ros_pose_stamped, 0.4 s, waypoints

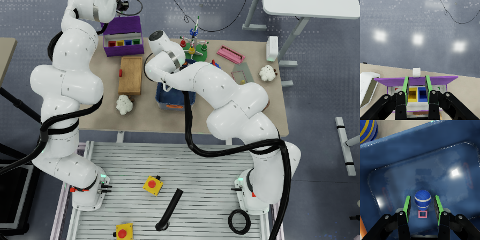R 497 -3 38, -10 -29 -95, -94 35 -1, 50. L 813 315 214, 49 7 -87, 14 -99 0, 36. Camera -184 -23 1149, 39 0 -92, 3 -100 2
right_pose: {position: {x: 0.4969, y: -0.0034, z: 0.0376}, orientation: {x: 0.562, y: -0.813, z: 0.091, w: 0.123}}
right_gripper: {position: 0.0500}
left_pose: {position: {x: 0.8127, y: 0.3151, z: 0.2145}, orientation: {x: -0.965, y: -0.068, z: -0.254, w: 0.020}}
left_gripper: {position: 0.0356}

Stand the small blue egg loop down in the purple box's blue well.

right_pose: {position: {x: 0.4949, y: -0.0055, z: 0.0256}, orientation: {x: 0.565, y: -0.810, z: 0.094, w: 0.125}}
right_gripper: {position: 0.0503}
left_pose: {position: {x: 0.8133, y: 0.3149, z: 0.2146}, orientation: {x: -0.965, y: -0.068, z: -0.254, w: 0.021}}
left_gripper: {position: 0.0352}
